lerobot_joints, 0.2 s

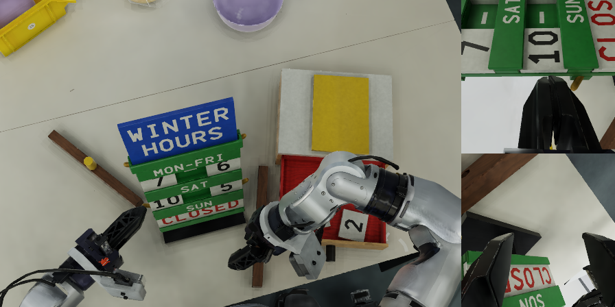R joints -71 -62 54 -16 -47 -67 24, 195 -38 96, -9 54 -84, -65 61 46, 57. L joints -5 58 -5 -16 24 -35 -13, 276 97 141, 56 -82 -13, -19 3 -98, 0. Camera 77 9 939, 30 -8 -95, -24 -97 0
{"right_j1.pos": -71.2, "right_j2.pos": -62.5, "right_j3.pos": 53.8, "right_j4.pos": -16.2, "right_j5.pos": -47.1, "right_j6.pos": -67.4, "right_j7.pos": 23.7, "right_grip.pos": 69, "left_j1.pos": -5.2, "left_j2.pos": 58.0, "left_j3.pos": -4.7, "left_j4.pos": -15.7, "left_j5.pos": 24.3, "left_j6.pos": -35.1, "left_j7.pos": -12.7, "left_grip.pos": 0}

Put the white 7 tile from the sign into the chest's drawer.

{"right_j1.pos": -71.2, "right_j2.pos": -62.5, "right_j3.pos": 53.8, "right_j4.pos": -16.2, "right_j5.pos": -47.1, "right_j6.pos": -67.4, "right_j7.pos": 23.7, "right_grip.pos": 71, "left_j1.pos": -3.0, "left_j2.pos": 59.4, "left_j3.pos": -2.2, "left_j4.pos": -14.6, "left_j5.pos": 23.3, "left_j6.pos": -37.7, "left_j7.pos": -11.3, "left_grip.pos": 0}
